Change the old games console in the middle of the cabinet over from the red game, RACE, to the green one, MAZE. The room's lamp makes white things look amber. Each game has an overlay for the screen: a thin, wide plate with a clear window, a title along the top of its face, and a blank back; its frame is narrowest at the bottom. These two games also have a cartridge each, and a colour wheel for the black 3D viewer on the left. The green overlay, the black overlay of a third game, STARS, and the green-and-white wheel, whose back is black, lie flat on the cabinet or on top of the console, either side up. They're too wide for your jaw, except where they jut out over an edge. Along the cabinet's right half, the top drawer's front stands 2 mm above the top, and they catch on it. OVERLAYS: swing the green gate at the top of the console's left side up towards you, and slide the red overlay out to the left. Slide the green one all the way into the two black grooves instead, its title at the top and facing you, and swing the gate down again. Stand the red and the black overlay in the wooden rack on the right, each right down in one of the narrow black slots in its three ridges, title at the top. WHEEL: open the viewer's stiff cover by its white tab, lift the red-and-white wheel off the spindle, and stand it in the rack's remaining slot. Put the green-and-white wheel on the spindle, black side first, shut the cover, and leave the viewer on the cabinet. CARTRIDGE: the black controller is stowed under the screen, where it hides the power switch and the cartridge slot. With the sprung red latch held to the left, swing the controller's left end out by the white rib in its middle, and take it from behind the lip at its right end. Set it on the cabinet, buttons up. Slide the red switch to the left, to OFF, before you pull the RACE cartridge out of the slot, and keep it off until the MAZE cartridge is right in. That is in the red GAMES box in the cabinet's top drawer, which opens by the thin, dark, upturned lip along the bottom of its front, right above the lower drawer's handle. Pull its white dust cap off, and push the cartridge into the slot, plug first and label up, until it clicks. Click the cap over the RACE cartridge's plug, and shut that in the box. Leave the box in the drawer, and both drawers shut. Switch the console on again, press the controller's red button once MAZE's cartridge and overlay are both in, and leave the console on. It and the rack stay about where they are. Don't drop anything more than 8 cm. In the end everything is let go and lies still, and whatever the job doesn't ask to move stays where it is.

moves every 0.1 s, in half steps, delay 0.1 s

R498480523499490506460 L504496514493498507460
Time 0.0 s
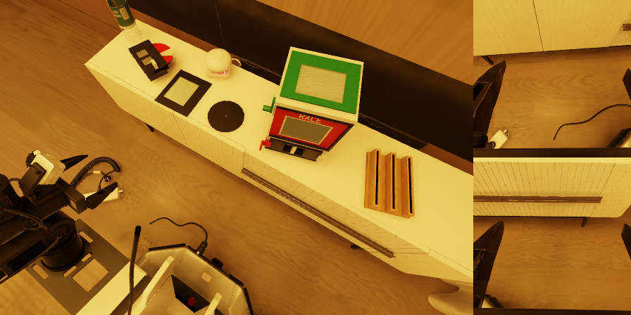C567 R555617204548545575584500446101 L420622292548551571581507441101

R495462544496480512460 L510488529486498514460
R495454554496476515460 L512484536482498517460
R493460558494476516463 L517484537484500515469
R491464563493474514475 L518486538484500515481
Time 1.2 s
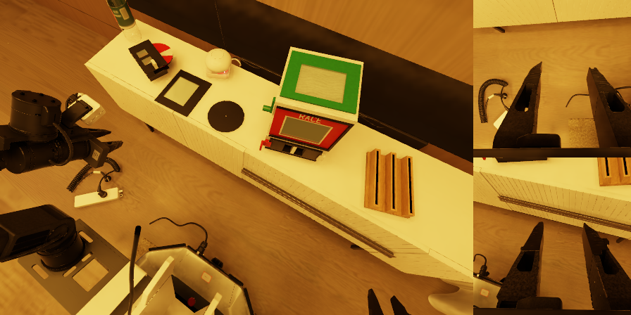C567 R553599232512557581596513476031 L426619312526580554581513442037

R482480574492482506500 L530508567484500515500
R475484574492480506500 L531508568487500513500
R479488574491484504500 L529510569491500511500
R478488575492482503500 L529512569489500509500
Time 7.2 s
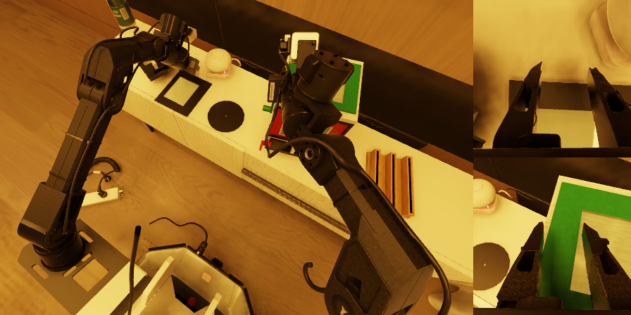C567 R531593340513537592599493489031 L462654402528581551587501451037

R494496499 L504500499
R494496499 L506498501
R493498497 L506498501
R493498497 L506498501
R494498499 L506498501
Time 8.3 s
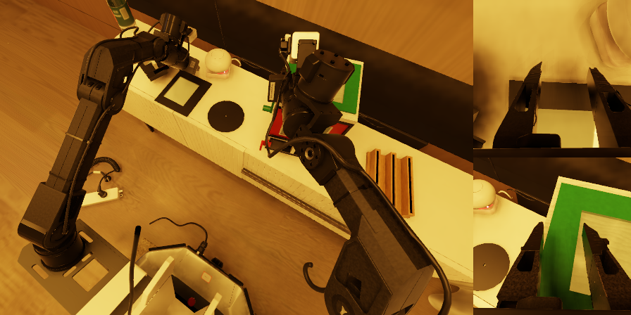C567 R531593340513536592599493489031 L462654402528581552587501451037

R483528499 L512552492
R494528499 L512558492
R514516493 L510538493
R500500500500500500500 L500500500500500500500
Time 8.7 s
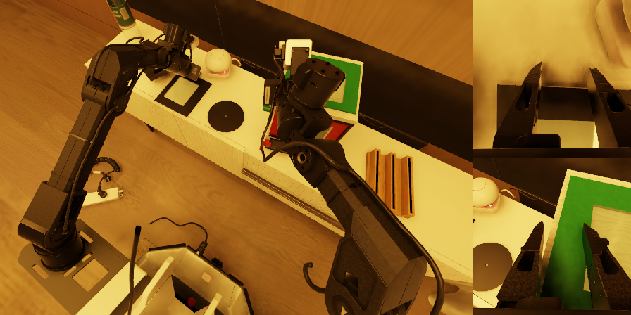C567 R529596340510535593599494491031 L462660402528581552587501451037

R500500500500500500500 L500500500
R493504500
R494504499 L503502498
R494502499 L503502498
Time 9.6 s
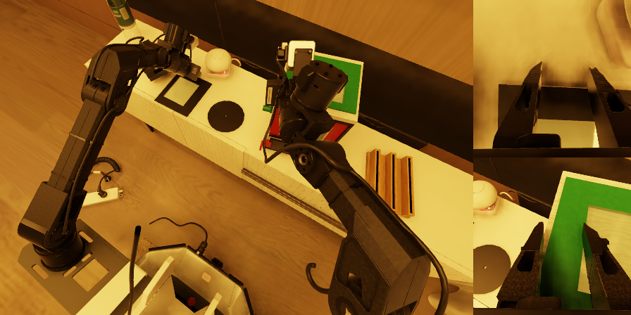C567 R530596340511534593599494490031 L462660402528581552587501451037

R539508486 L504522488
R545508485 L498524482
R549508484 L491524475
R549510484 L486526471494502502500
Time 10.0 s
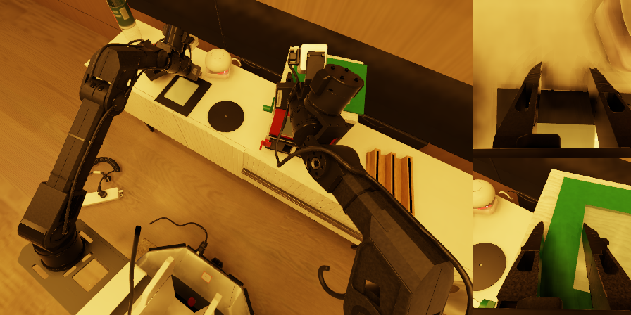C567 R535596339509533594600494492031 L463660403530579554587501451037

R548510485 L484528465494502502500
R548510485 L482528462492502503500
R520484480 L480528456492504503500
R496456476 L479528454491504504500
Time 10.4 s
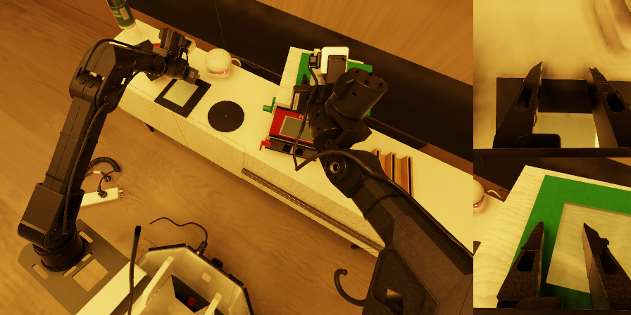C567 R544595336511535593599493491031 L461660398532578555586500449037

R485456481 L482530462491502504500
R493458464 L483530463491502504500
R514466441 L481528460491502504500
R517474438 L481528460491502504500
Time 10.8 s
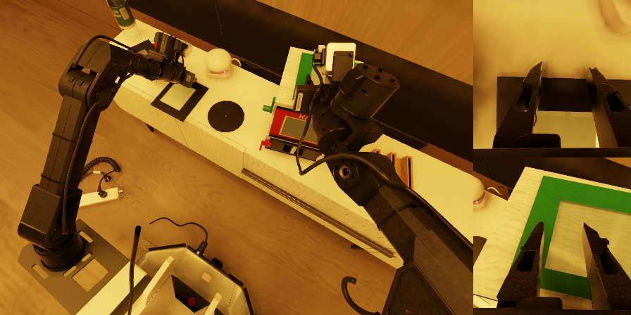C567 R542591329511537592599493491031 L458660394532578554586501448037

R519466435 L482526462491502504500
R522464428 L484524461491502504500
R519470435 L484522465491502504500
R515474464 L490524473491502504500
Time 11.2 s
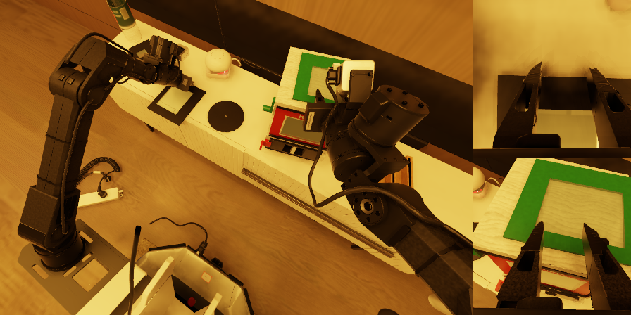C567 R546587318511537592599493491031 L456660390532578553585500448037

R507484486 L492524481492500503500
R501494494 L498494489492500503500
R498502497 L504466495492500503500
L508450504
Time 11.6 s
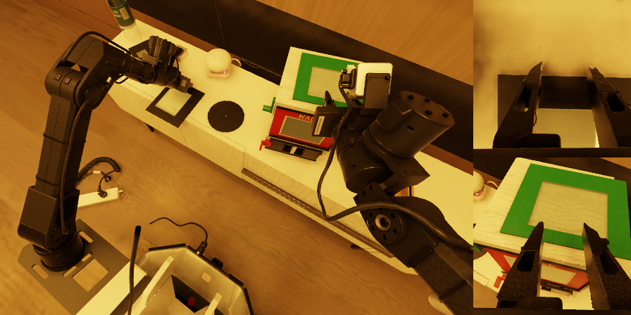C567 R547585316511535593599493490031 L455659389531581550585500448037

L500438493
L488430474
L485448469
L479474461497498488500
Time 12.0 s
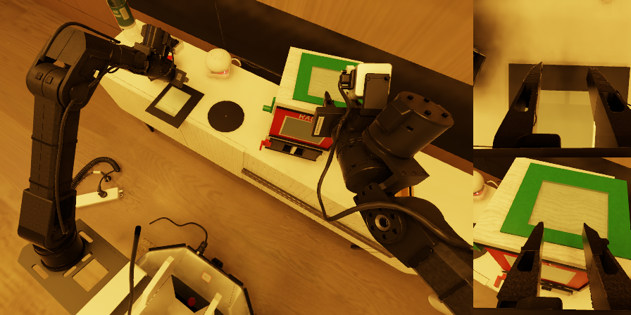C567 R547585316511536593599493491031 L453648385530581550586500449037

L470492451491494475500
L462506450486490471514
L467504462486488471514
L473504467487488470507
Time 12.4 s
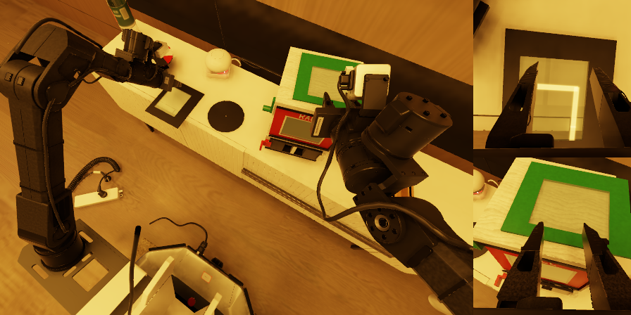C567 R547585316511536593599493491031 L448648377543578545587478455050

L472504468487486470500
L472506468486486471500
L471506471486486471500
L471506471486484471500
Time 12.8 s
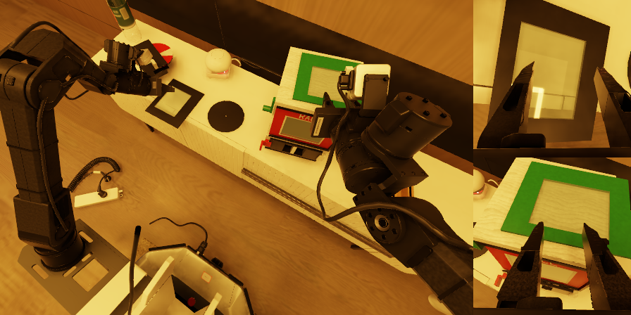C567 R547585316511536593599493491031 L442649371555572543583455468050

L470510472484484472500
L468512470482484473500
L470512472483484475500
L468512470481484474500
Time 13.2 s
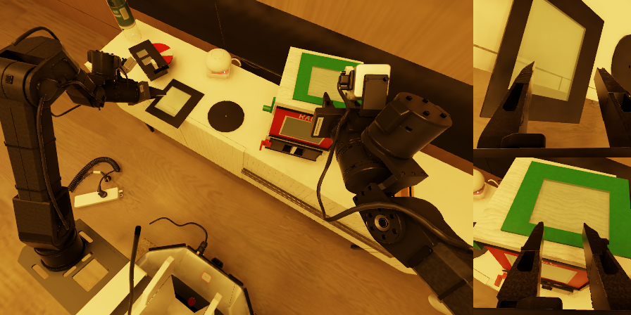C567 R547585316511536593599493491031 L437649366563565542577438482050

L468512470481484474500
L468514473481484474500
L470514472481484474500
L471516474480486477500
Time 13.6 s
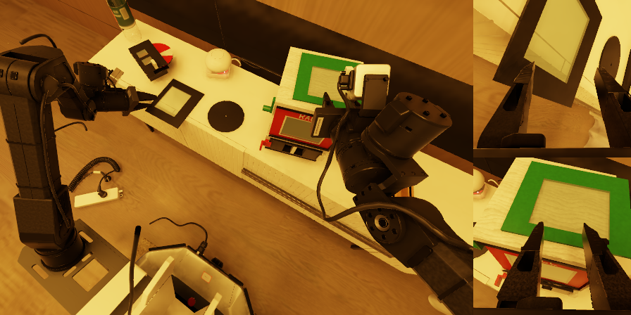C567 R547585316511536593599493491031 L431651361570557542562422503050

L476516478483488482500
L481512482487490484500
L487510484490494488500
L488510486492496491500
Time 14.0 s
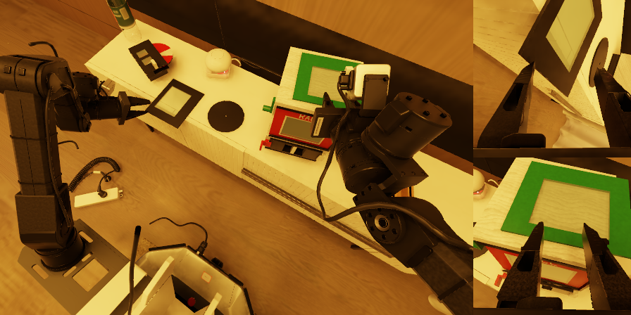C567 R547585316511536593599493491031 L426653357573554542552416516050

L491510489492496491500
L491510489492496491500
L491510489492496491500
L492508491494498492500
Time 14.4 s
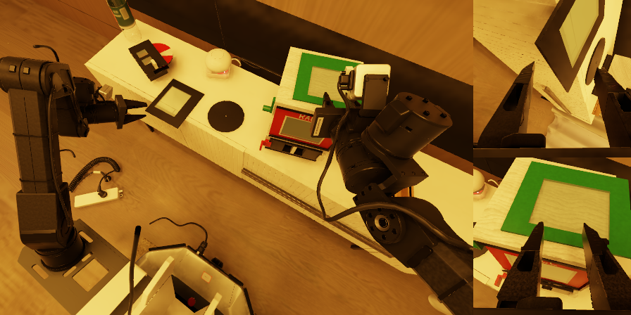C567 R547585316511536593599493491031 L424655356575551541546414523050

L496504493
L499504496
hold
hold
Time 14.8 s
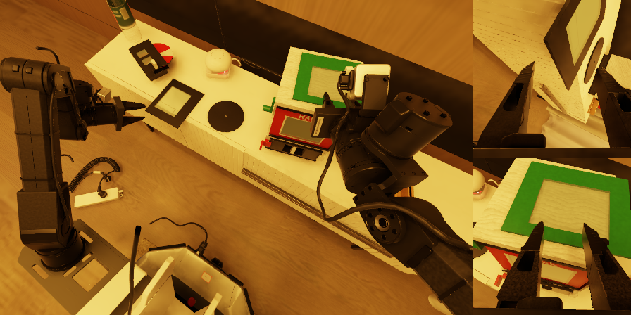C567 R547585316511536593599493491031 L423655355576550541544414524050

hold
L503500498
hold
R485506524499500498490 L527512508
R470514549495498496490 L551526519
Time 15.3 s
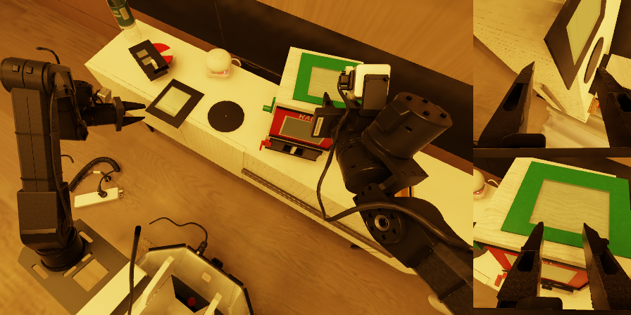C567 R547585317511536593599493491026 L424656355575551542544414525050

R463518556495496496494 L558526519
R458528559493496497500 L547522517
R456530565493498497500 L539520520
R461524557495498496500 L530518516
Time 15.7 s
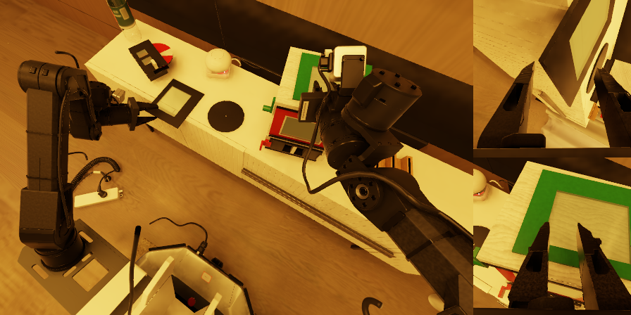C567 R541587327511538592599490492021 L433661359576551541544414525050

R463536556495496496500 L518508509500500500460
R462542559 L508502504500500500460
R468540550 L504498502502500499465
R477532527 L503500501500500500476
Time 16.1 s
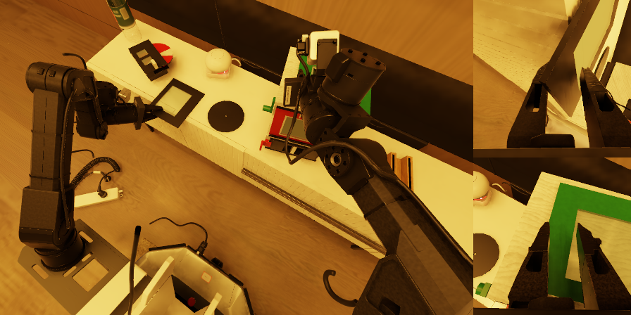C567 R535591337510539591599489494021 L436661360576549542544413523024

R488520510 L501506497498500501478
R495506503 L498490497498500501478
R499496503 L498472497498498501478
R499496503 L498450497
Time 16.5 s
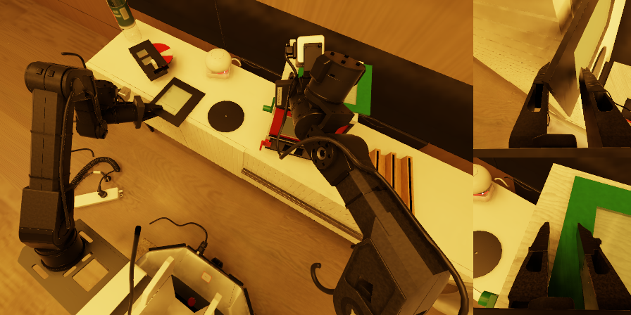C567 R534595338510541591599488494021 L436659361576549542544413523021

R498496501 L499438496498500501480
L498436497497500502484
L496442498498500501487
L497452502500498500490
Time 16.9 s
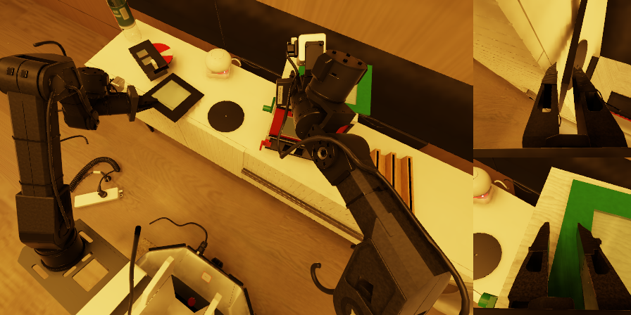C567 R534594338510540591599489494021 L436646360577549541544413523009

L497476502498498501493
L496480501498498501495
L496480501
L496478501
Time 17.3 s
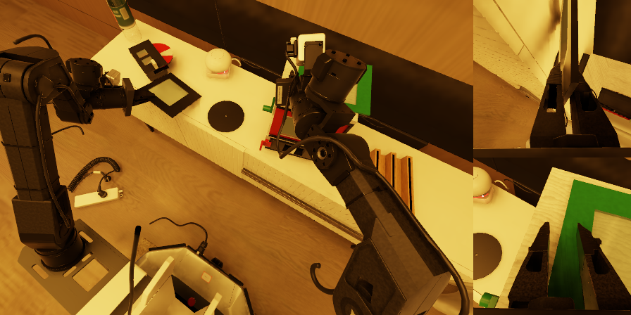C567 R534594338510540591599488494021 L436641360577549541543413524004

L498480501
L499478503
L501476504
L503478505506502501497
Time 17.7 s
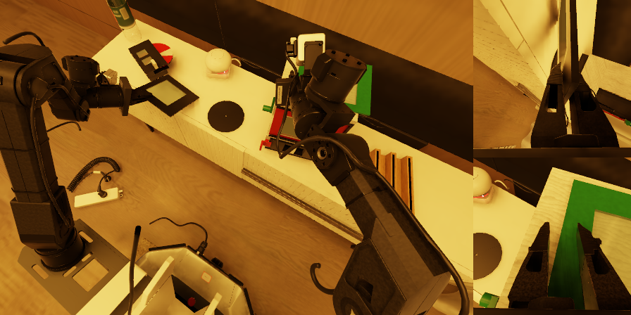C567 R534594338510540591599488494021 L435640359576551541543414528004

L506474506506502501497
L506472506507502500497
L504474507507504500497
L503482505507502500497
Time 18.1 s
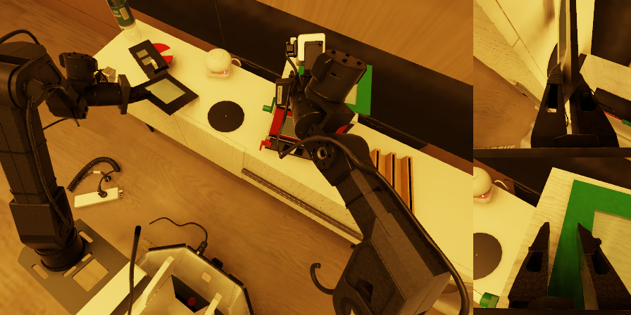C567 R534594338510540591599488494021 L435637359576551541544414528004

L503486505506502501497
L503488505506502501497
L505488504
L503486505506502498497
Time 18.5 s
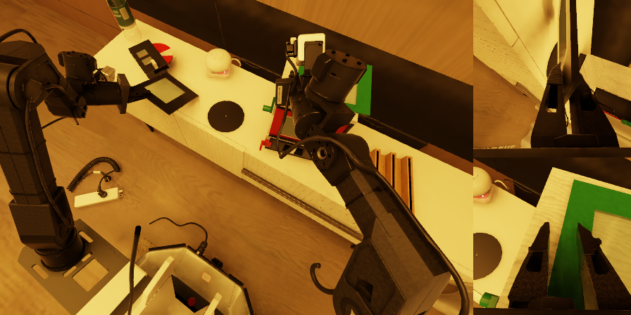C567 R534594338510540591599488494021 L435637359575552541544415528004

L503486505506502498497
L505488504504502499497
L504492502
L504492502
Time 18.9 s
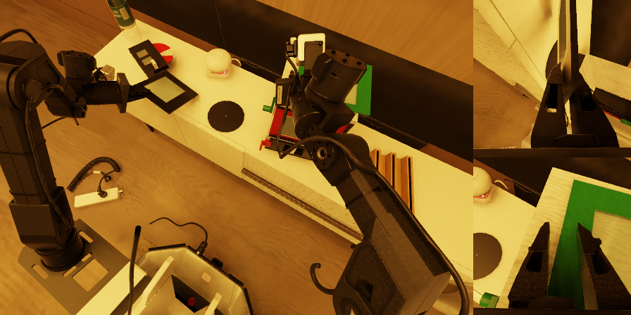C567 R534594338510540591599488494021 L435637360575551541544414527004

L504490502506502501497
L504490502506504501497
L504490502
L505488504
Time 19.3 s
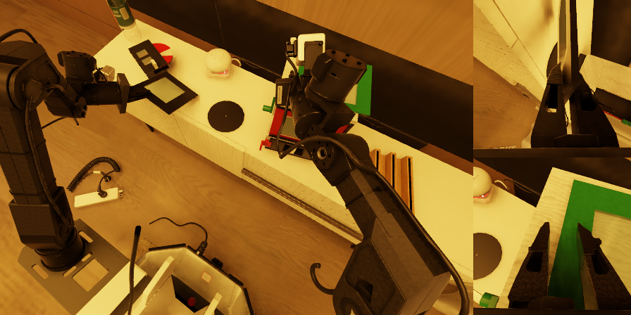C567 R534594338510540591599488494021 L435637359575552541544414527004

L506488506
L505488504
L505488504
L505488504
L505488504
L505488504
L505490504
L502492503
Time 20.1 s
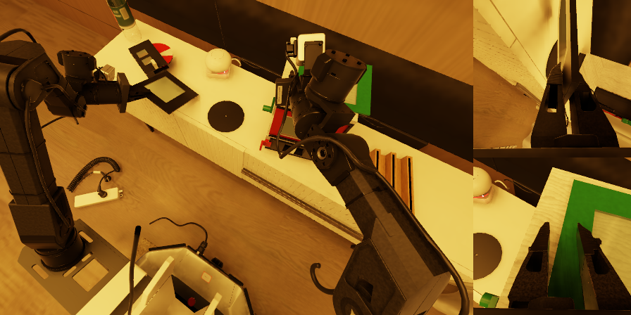C567 R534594338510540591599488494021 L435636360576551541544414525004

L501496502
hold
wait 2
R506502501497502499500
R511506505
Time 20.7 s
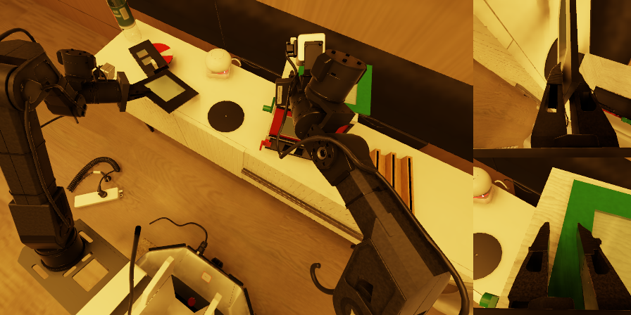C567 R534594338511541591599488494021 L435636360576551541544414525004

R513508506
R507514503
R507516500
R504516499
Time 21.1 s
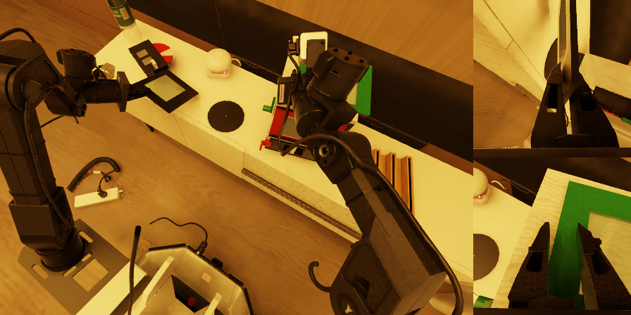C567 R535595339511541591599488493021 L435635360576551541544414525004

R504518499
R507518500
R507518500
R506516498
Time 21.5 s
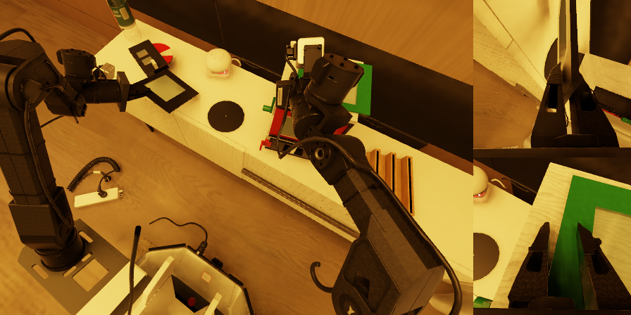C567 R535596339511540591599488493021 L435636360576551541544414525004

R506512498
R506512498
R506512498
R503512498
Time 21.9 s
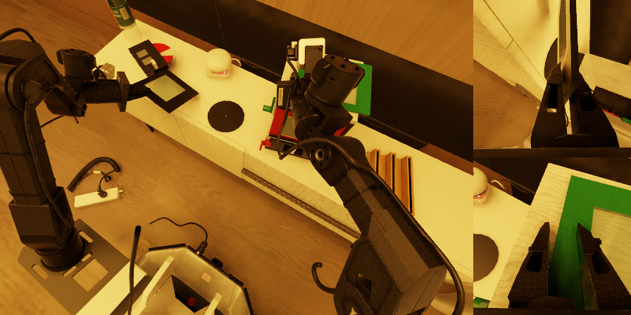C567 R535596339511540591599488493021 L435635360576551541544414525004

R506512498
R503512498
R502512499
R502512499
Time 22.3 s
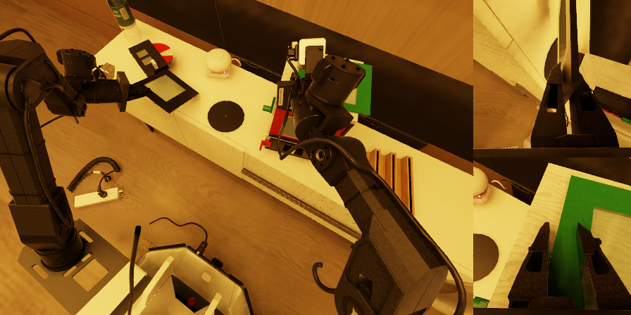C567 R535596339511539591599488493021 L435635360576551541544414525004

R503512498
R502512499
R502512499
R502512499
R502512499
R502512499
R502512499
R502512499
R502510499
R502510499
R502510499
R502510499
R500500500500500500500
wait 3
R500506500
R500510500
R512508497
R522508493
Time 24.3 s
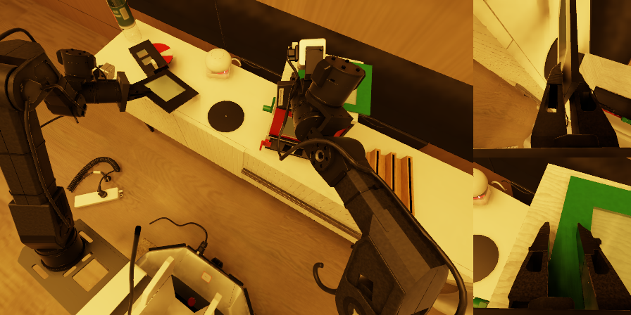C567 R535596339510538592599489494021 L435635360576551541544414525004

R532510491
R538510489
R540510488
R540510488
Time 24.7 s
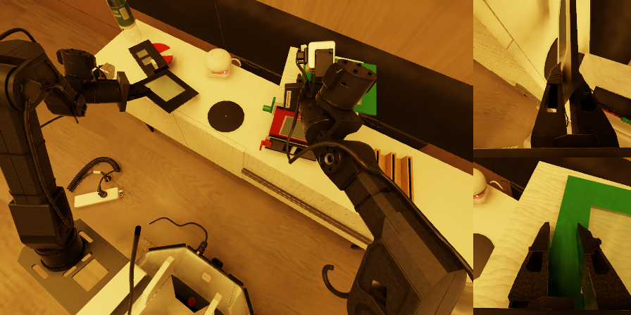C567 R540596338509538592599489495020 L435635360576551541544414525004

R528510491
R518510495
R504478492
R498448489
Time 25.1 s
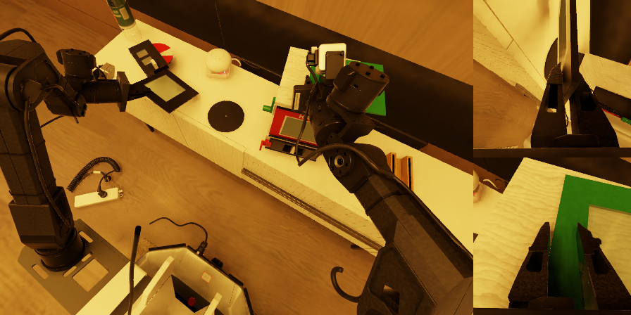C567 R543596336510540591599488494020 L435635360576551541544414525004

R502444470
R507448460507500503500
R512456453506500501500
R509460470508500502500
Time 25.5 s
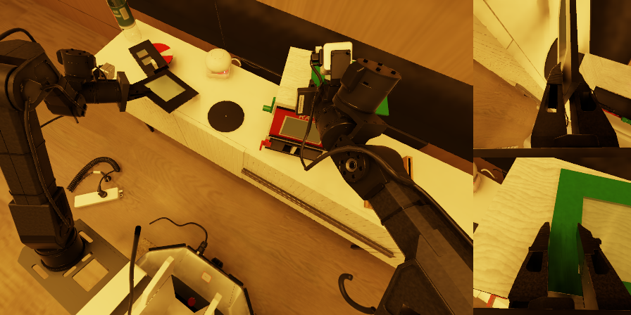C567 R544593330511543589599487494020 L435635360576551541544414525004

R508462476508500502500
R506468477506500501500
R506472477
R507470481506500501500
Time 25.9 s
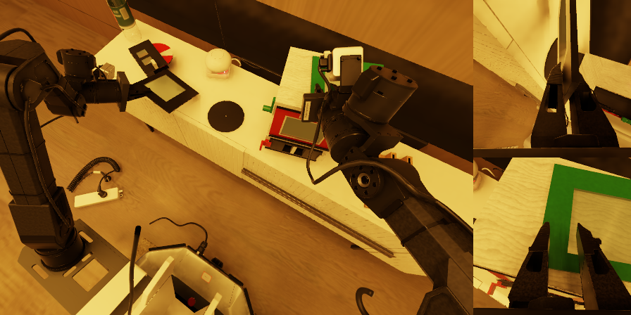C567 R545591326511543590599488494020 L435635360576551541544414525004

R506470484507500500500
R504472485507500500500
R505476489506500501500
R505476489
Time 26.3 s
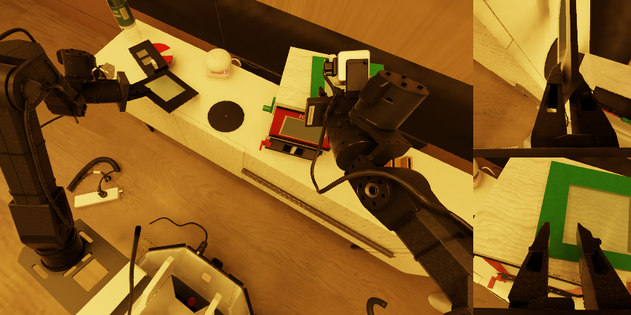C567 R546589323511542590599487494020 L435635360576551541544414525004

R505476489
R504478492
R502480496506500501500
R502482499506502501500
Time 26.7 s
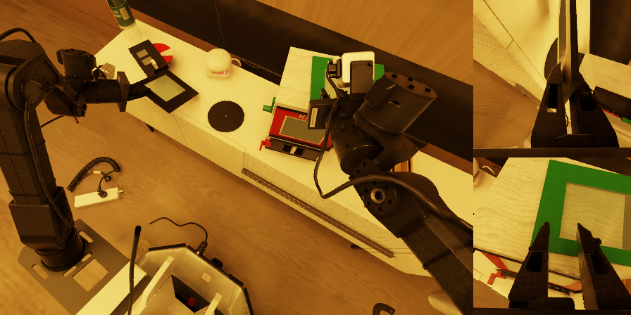C567 R546588321511543590599487494020 L435635360576551541544414525004

R500484500
R498482501506500501500
R498482501506500501500
R498482501
R498482501
R501482502
R501482502
R498482501
R498484501
R498482501506500501500
R498482501
R498482501
R501482502
R501482502
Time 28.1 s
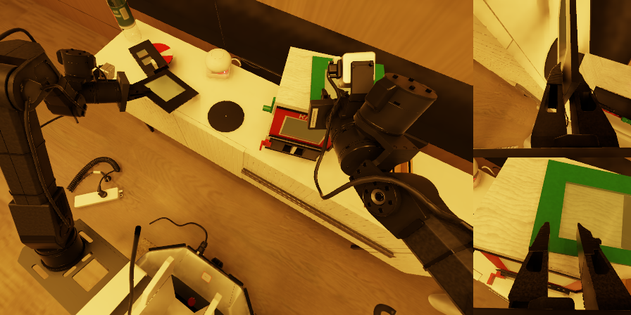C567 R546588321511542590599487494020 L435635360576551541544414525004

R500486500
R498488501
R498486501
R498488501
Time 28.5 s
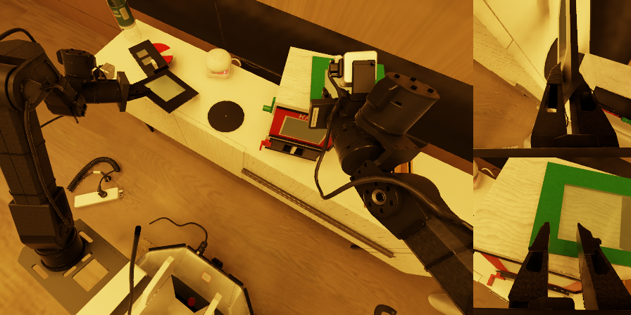C567 R546587321511542590599487493020 L435635360576551541544414525004

R498488501
R498488501
R498490501
R498490501
R500492500
R498496501
R500496500
R491494487504490499512 L520490480492504496497
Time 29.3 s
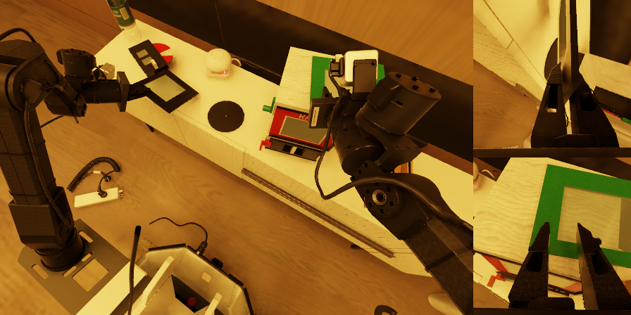C567 R546587321511541590599488493020 L435635360576551541544414525004

R484492472508480497512 L542480458485510491497
R485492462508478497507 L554474448483516489497
R488490460509480499500 L551474447482514491497
R489488457511480498500 L550474448480512492497
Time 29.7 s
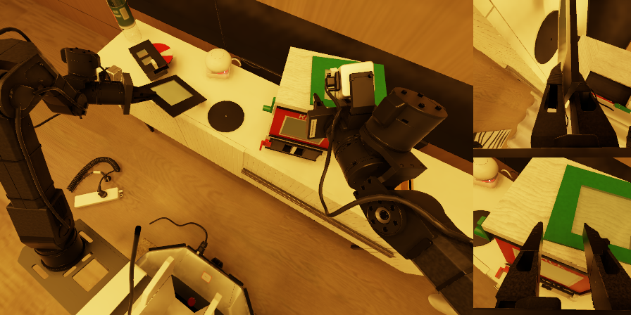C567 R542586316497536593599487508032 L444632351581550529542414531004

R490488459509482496500 L547470452483512492497
R489488454511482498500 L549468451483512492497
R485486452513480498500 L547468447481512493497
R486488454513482498500 L545468449481512493497
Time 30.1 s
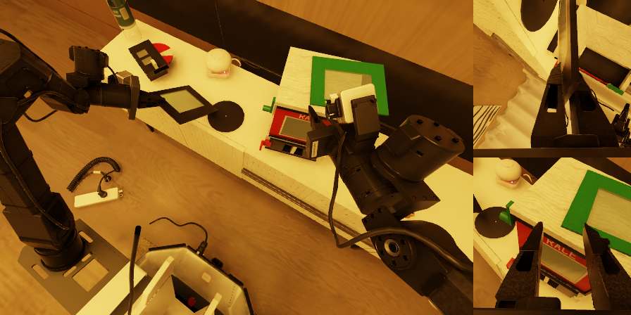C567 R537585308483530594596484522032 L453626342585549517540417539004

R487488451514482500500 L543466450481512493497
R485490448516482499500 L545466449479512494497
R487490451514484500500 L543466450481512496497
R484490451514484500500 L542466451482512498497
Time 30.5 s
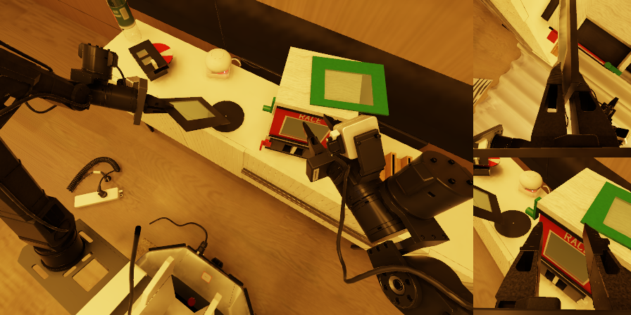C567 R533583299470520593593482533032 L461620332588548504541421546004

R485490448516484499500 L542462448481512496497
R483494449516484499500 L541462449481512496497
R483496449516484499500 L538462449482514498497
R482498447516484499500 L537460447480514499497
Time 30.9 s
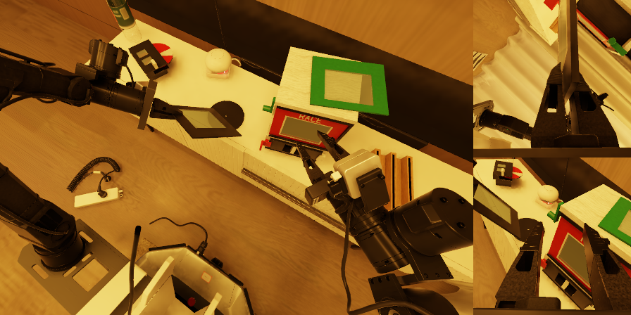C567 R529582290460511591588478541032 L468614323588547492543427553004

R481500450516486499500 L536460450480514499497
R481502453518484498500 L536458450480516499497
R478508452517482496500 L537456447479516502497
R480512458514486496500 L533458449479514502497
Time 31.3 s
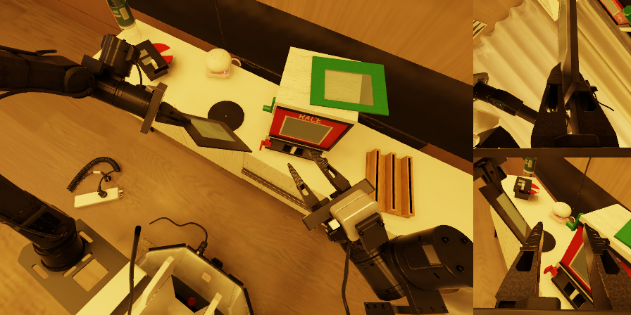C567 R524582280448500585581471550032 L476606312586545475550437559004

R477522462514484496500 L533456449479516502497
R472532466514482493500 L532458447479518504497
R477540472510484493500 L531462453481518503497
R478546481506486494500 L526470463485514503497
